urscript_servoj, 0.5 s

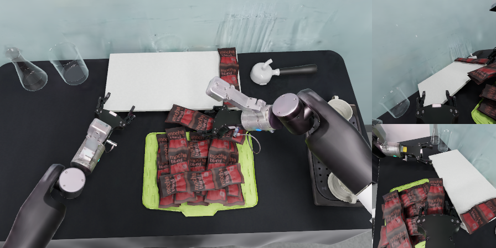R joints 56 36 -66 -76 37 28 39, 518 -29 107, 25 71 -66, 94 -33 0, 56. L joints -11 35 27 -82 -15 -6 1, 571 219 111, 94 -32 -12, -34 -87 -36, 69. Camera 149 1 862, 43 3 -90, 3 -100 -2
servoj([0.9750, 0.6358, -1.1511, -1.3345, 0.6441, 0.4806, 0.6800]) # right
rq_move(48) # right
servoj([-0.1952, 0.6062, 0.4663, -1.4298, -0.2567, -0.1117, 0.0148]) # left
rq_move(0) # left

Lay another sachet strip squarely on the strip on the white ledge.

servoj([0.7606, 0.4581, -0.8191, -1.4112, 0.8930, 0.8088, -0.1569]) # right
rq_move(199) # right
